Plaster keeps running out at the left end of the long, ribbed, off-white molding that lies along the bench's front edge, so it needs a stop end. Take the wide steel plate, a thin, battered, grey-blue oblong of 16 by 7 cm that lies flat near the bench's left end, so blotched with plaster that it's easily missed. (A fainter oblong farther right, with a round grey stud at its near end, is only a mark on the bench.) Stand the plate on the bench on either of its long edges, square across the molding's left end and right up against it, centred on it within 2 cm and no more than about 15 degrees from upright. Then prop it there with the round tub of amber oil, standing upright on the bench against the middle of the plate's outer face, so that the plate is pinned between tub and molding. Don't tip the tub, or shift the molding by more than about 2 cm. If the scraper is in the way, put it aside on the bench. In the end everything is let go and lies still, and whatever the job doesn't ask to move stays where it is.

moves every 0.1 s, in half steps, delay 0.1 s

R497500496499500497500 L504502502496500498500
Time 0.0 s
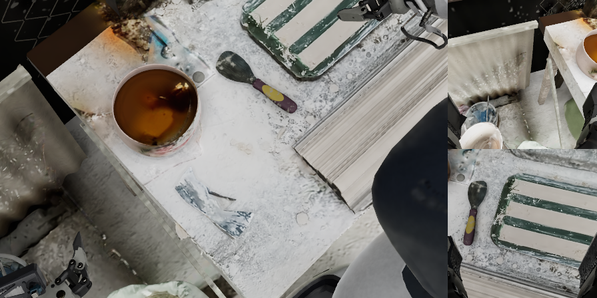C574 R556742390432560543554500584121e646752323 L432736276454526585589503546121e521763199

R496502491496500495500 L509502505493500496500
R489502483492498489490e527460535 L519500510486500493500
R483502473490498485490e534444552 L527502512481500488500
R484504471489498478484 L536500517476500485500
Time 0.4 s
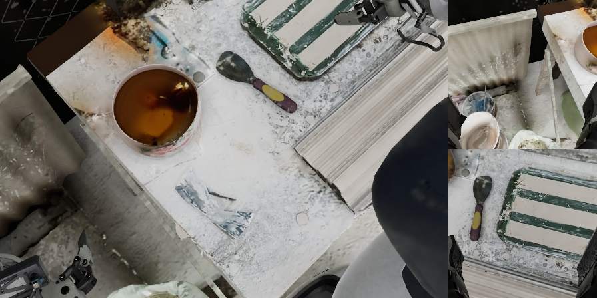C574 R554743387436566539554503584112e647747328 L436738277456538581588501547121e516762198

R478506464485496476489 L540502519470500484500e431482472
R474502464484496478484e493438564 L541498522470500484500e413474468
R474502464483498480490e504412570 L543504518467502485500
R481504467485498476484 L543502521470502484500
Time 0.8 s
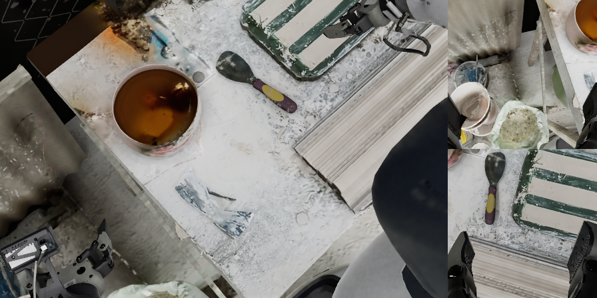C574 R549745377447580527553507585094e647735340 L445740281463560571587496549121e500754193

R482502470488498476489 L539508516466502487500
R478500468485498476484e478400559 L536514512465500486500e355350444
R480500469485498476489e471402550 L535512512465500486500e375344479
R480496474487500477484 L531510510465500486500
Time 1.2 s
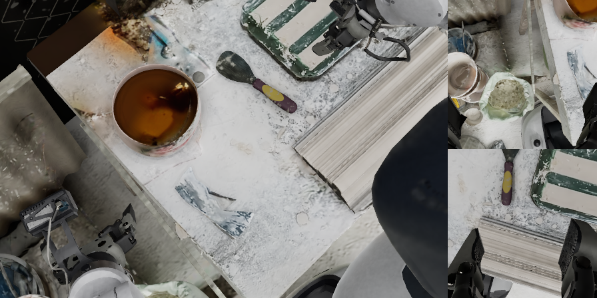C574 R544748369461591514552509585074e643717352 L455742285473579555586495550121e474731183

R477496472487500477489 L529506513467498485500
R474498468486498479484 L533504515468498483500e438374549
R474498468486498479489 L531502514467498485500e452378556
R474500464484498478485 L527500514467498485500
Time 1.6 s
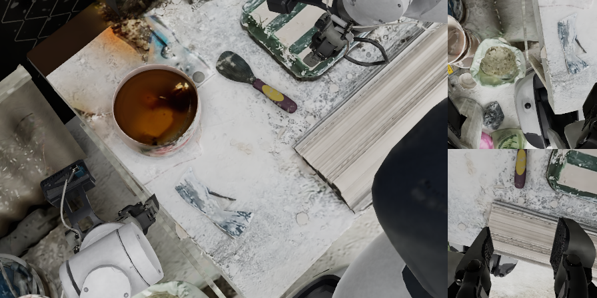C574 R540749361476597502553511584055e633703358 L464744287486593534585494552121e460707191

R473500465484498478490 L529500518470498484500
R477500472488498480487 L536506521470498484500
R479500475491498484492 L536510521472498485500
R486500484492498489493 L539528525477494488495
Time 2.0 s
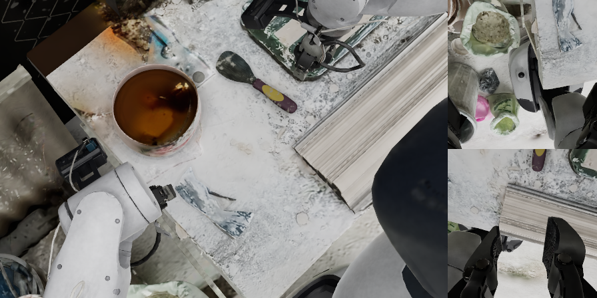C574 R536750354490599491553513584039e622693360 L471746290499599512583494555121e457692205

R491500491496500491500 L540544528481490492495
R496500495e488470498 L528532515489496494500e504486540
L525538513495496497491e504490527
R500498504 L521550520496490503491
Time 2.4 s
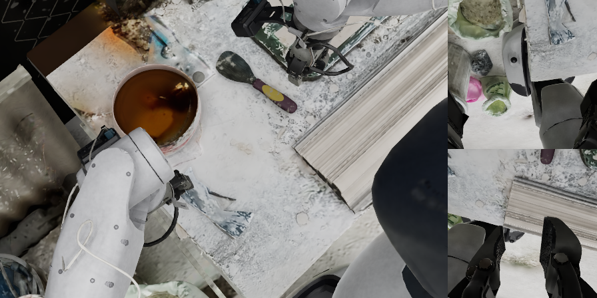C574 R535750352494599489554513583036e618688360 L477753295502600505579496561113e457688215

L534562520495492502494
Re502470496 L535562519496492500489
Re503462495 L534564520497490501490
R503496506 L522564518496488507494e524436562
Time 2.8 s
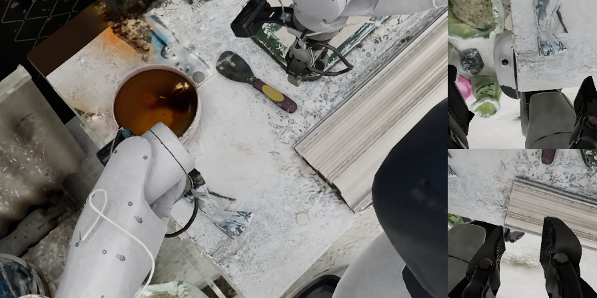C574 R535750352494599489554512584036e618685360 L485766299503600503575496566099e459686223

L509540509496494507500
L513540509496494503490
Re501464494 L523552521499490502491
Re500460491 L530560516496490503494e522502557
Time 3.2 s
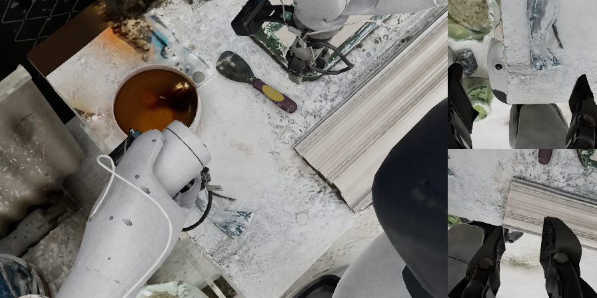C574 R534750352494599488554514583036e618683359 L488775303500600502570499572091e462680232

R502498505 L520542509496494503500e519498542
L513532509497496501493
L514530512499496502493
Re498470492 L518530509497496501495
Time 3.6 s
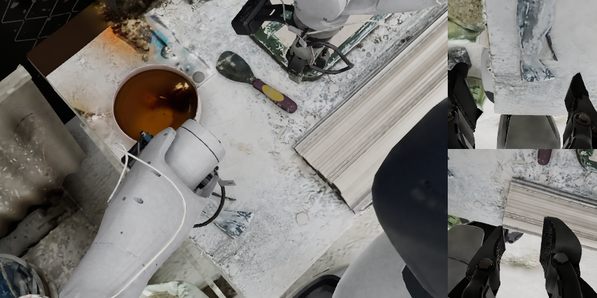C574 R535750352494599489554512584036e617679358 L491783305498600500566501575084e465682239

Re498466492 L518524509498496499500
R500498504 L510520507
L509516505e516484525
L509514505499498502500e520476526
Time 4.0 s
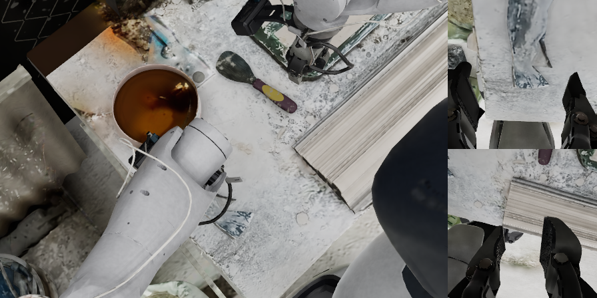C574 R535750352494599489553512584036e617676357 L494787306500600500564500577083e467684242

L500510504
Re498474492 L503512504
Re498472490 L507512504500498500500
R503498504 L508512502e519480524
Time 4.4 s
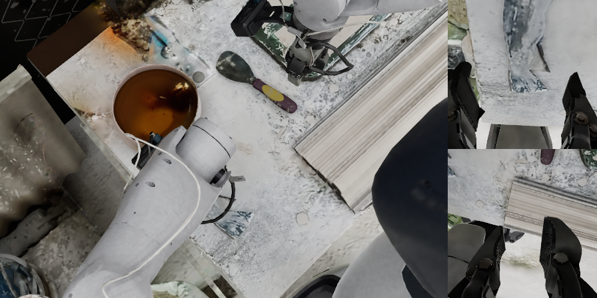C574 R535750352494599489554512584036e617674357 L494789307498600499563502577083e469681246

L507506504e520474522
L493500501
hold
hold
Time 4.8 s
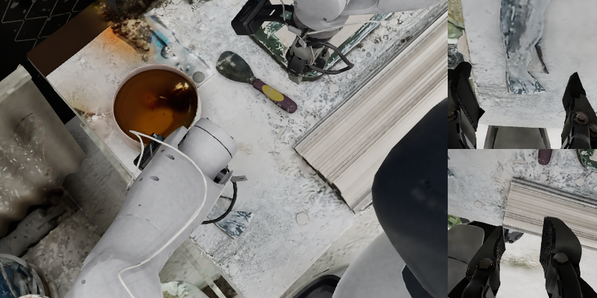C574 R535750353494599489554512583036e617673357 L495790307498600499563502578083e471679248

hold
hold
hold
hold
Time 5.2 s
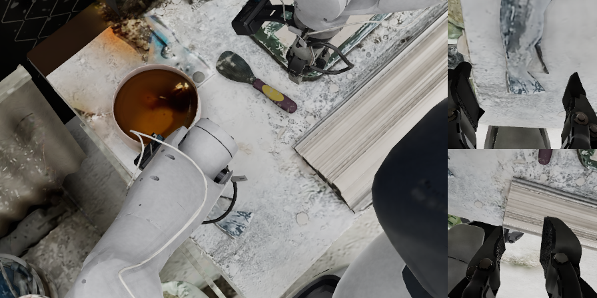C574 R535750352494599489554512583036e617672356 L495790307498600499563502578083e471679248

hold
L509508496
L519516490
L536528478e512502515
L542532477e517498523
L532528478
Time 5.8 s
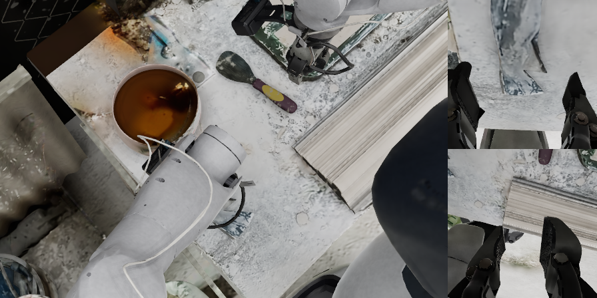C574 R535750352494599489554512583036e617672356 L500795305498600500563501578083e472681249

L522526484
L521526486
L520522488e524488524
L516518491e529478527
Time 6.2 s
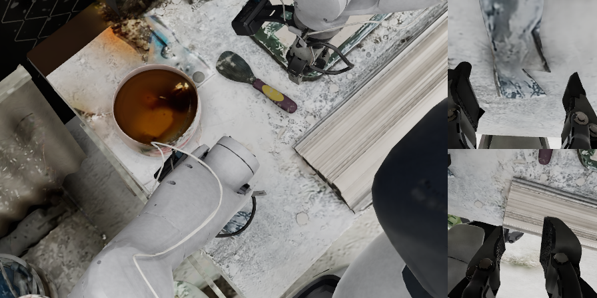C574 R535750352494599489554512583036e617672356 L505800303499600500562500578083e474681252

L502510492
L501510494
L502514496
L502516496e517496516
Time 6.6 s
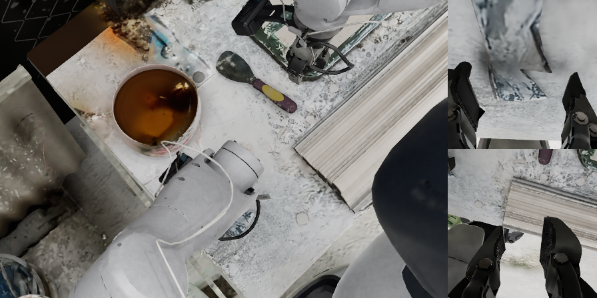C574 R535750352494599489554512583036e617672356 L505802302498600500563502578083e477679255

L501512498e520488517
L496506498
L496504498
L498504499
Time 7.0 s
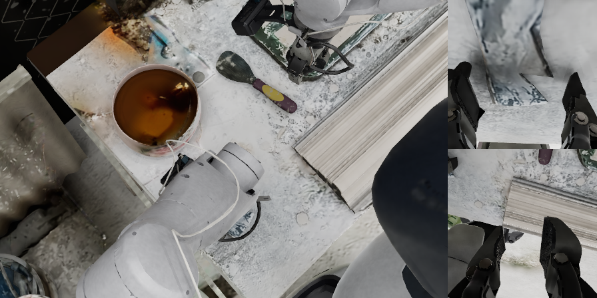C574 R535750352494599489554512583036e617672356 L505803302498600499563502578083e479679257

L498504499
L498504499
L498504499
L498504499
L499504497
L499504497
L499504497
L499504497
L499504497
L499504497
L499504497
L499504497
L499502497
L499498497
L499500497500502500460
L499500497500502500460
L501500498500500500460
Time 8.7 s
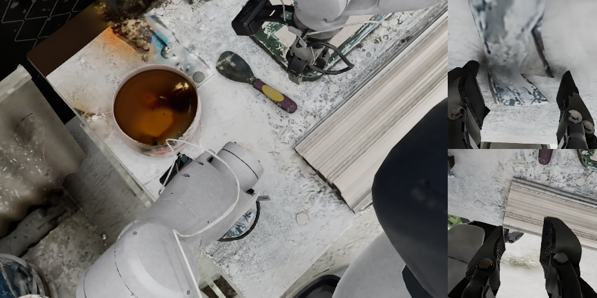C574 R535750352494599489554512583036e617672356 L505803302498600499564502577063e479678257

L501500498500500500460
L502500496500500500460
L502500496498500499460
L501488498
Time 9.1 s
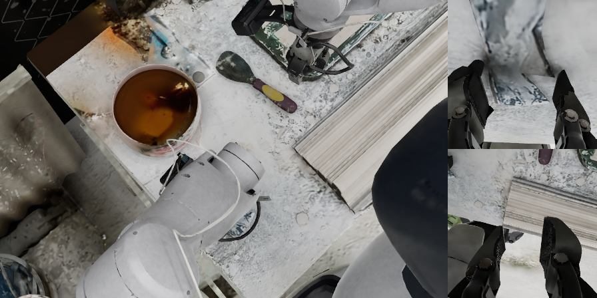C574 R535750352494599489554512583036e617672356 L505803302498600499564502577063e480677257

L500476500
L499468502e508464498
L497466501e509462496
L495480502
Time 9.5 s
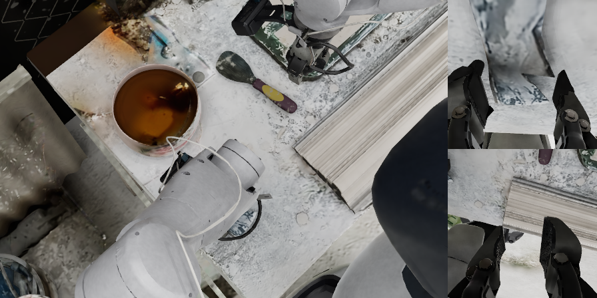C574 R535750352494599489554512583036e617672356 L505798302498600499563502578063e480674257

L502492501
hold
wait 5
L504496500505502496490
L509490500509502491490
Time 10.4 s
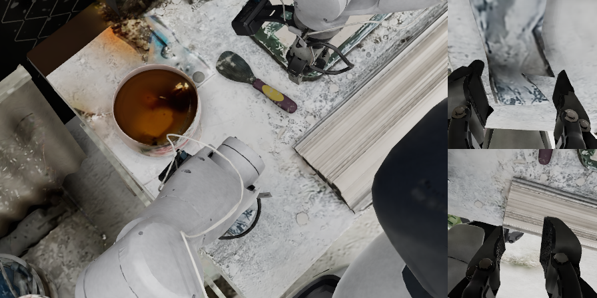C574 R535750352494599489554512583036e617672356 L506796302499600500564501576063e480672255

R498500499 L513480500517502484490
L519472503525502479490
R495502488495502504500 L524466501526502477490
R492504480494506506500e505494498 L524464501527502476490
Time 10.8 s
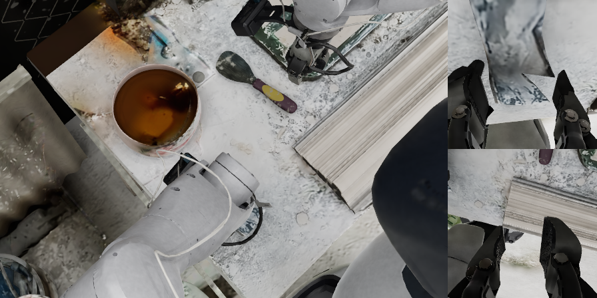C574 R534750351492599488554514583036e617672356 L511792302513598515565480573063e474670248

R490508468492508507500e507500499 L526464502527502474490
R487508464491508509500 L525464500527502474490
R486508459488510510500 L524466497527502474490
R488510458486510509500 L524466497526502473490e460524434
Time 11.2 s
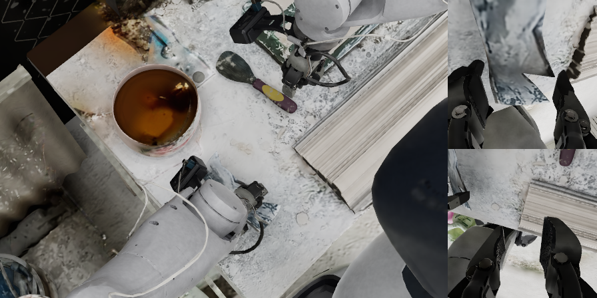C574 R531751344485597482558523578036e618674357 L518784303532589534562453564063e467670236

R487510457486510509500 L524468497526504473490e464532436
R487510457488510510500 L527466501527502474490
R487510457488510510500 L525466500527502474490
R487510457486510509500 L526468498526502473490
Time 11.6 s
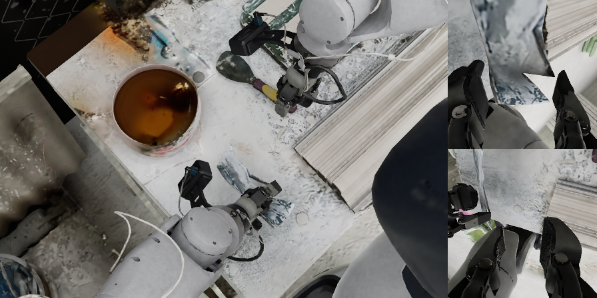C574 R527752335477594476561534571036e620678358 L525776304549572549553431549063e461675226

R487510457486510509500 L522472496525502475490
R487510457488510510500 L522472496524502476490
R487512457489510508500 L514482496516500483490
R487514457489510508500 L508488498508500489490e492526477
